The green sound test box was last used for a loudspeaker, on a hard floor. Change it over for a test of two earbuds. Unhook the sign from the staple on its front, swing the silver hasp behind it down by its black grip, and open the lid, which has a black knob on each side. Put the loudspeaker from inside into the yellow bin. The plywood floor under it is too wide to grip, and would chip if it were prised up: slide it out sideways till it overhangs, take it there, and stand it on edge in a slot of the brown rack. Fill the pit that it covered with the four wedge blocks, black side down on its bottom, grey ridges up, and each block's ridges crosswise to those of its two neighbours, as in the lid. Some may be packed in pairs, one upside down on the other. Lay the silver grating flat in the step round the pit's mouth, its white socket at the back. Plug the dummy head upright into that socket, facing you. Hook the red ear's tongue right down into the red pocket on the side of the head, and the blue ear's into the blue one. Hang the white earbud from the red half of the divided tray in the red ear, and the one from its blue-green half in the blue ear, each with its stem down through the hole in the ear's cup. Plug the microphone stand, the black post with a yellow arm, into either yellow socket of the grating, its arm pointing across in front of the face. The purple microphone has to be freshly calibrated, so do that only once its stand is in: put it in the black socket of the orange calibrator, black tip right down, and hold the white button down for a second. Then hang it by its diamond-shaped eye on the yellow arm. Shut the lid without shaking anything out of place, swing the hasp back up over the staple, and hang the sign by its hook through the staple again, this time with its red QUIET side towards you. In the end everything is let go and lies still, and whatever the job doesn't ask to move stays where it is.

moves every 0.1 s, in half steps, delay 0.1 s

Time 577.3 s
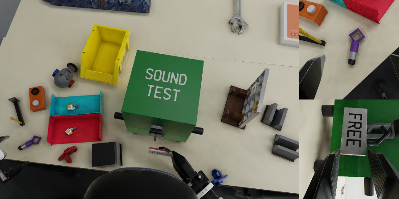C566 R514648280441507581499400507032e558629202 L411657283539569561566525429082e420619220

R515478491472488506490
R517484488470488505490
R517492492456490506490
R520500498443490509490
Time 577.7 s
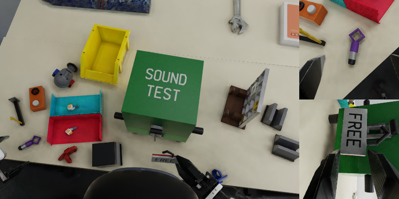C566 R516647277434520573499403526032e565621203 L411657283539569561566525429082e420619220

R518504500435494510490
R516506501433496510490
R512506497431498510490
R511504493430498508490
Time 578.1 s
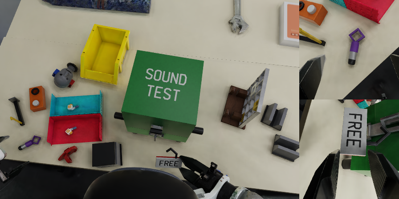C566 R518649275430541558499418557032e572615208 L411657283539569561566525429082e420619220

R505504492430498508490
R499504492430498506490
R490520495430502504490
R484536497426506501490
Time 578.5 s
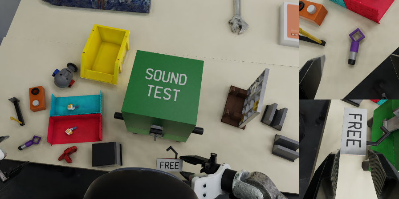C566 R519650274427558535499448585032e576612218 L411657283539569561566525429082e420619220

R478558502427512494490
R480576504427514488490
R492578499449512488490
R504568498471508491490
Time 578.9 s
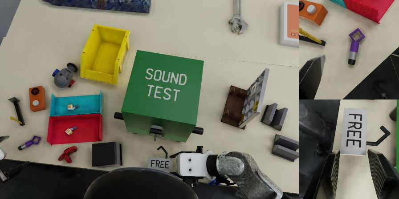C566 R513659275428569508502490599032e574619232 L411657283539569561566525429082e420619220

R512546501489506493490
R511528511
R507510513
R507502513
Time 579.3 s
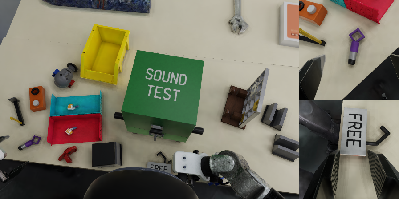C566 R513667273430571502504501600032e572622234 L411657283539569561566525429082e420619220

R507500513
R507498513
R507498513
R507498513
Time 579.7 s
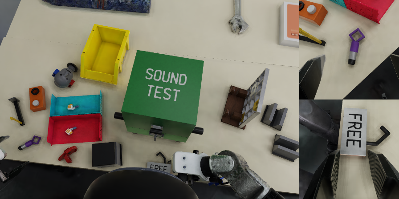C566 R512668273429571502504501600032e572623234 L411657283539569561566525429082e420619220

R507498513
R507498511
R503498506
R500498504
hold
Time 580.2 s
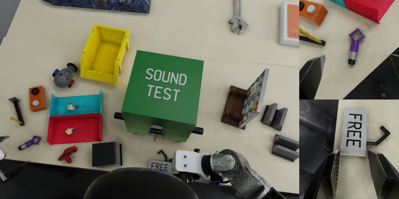C566 R513668274430571503505500600032e572623234 L411657283539569561566525429082e420619220

hold
hold
hold
R500500500500500500517
R500500500500500500517
